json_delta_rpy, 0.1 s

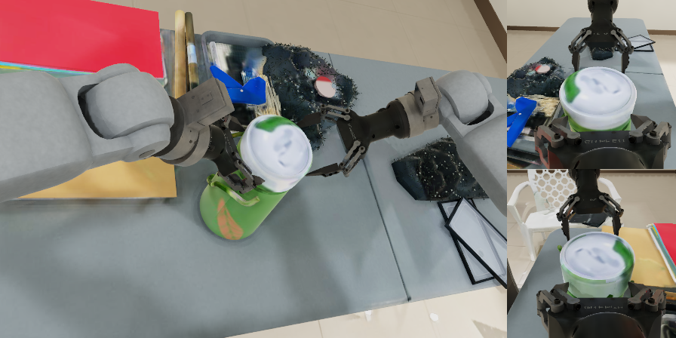R 452 -211 239, -5 81 -58, 100 6 -1, 93. L 440 -117 242, 15 -81 -57, -98 -18 0, 97. Camera 145 196 811, 39 -44 -81, -19 -90 40

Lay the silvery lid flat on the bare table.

{"right": {"position": {"x": 0.1, "y": 0.0, "z": -0.5}, "grip": 0.85}, "left": {"position": {"x": -0.5, "y": 0.1, "z": -0.5}, "grip": 0.85}}
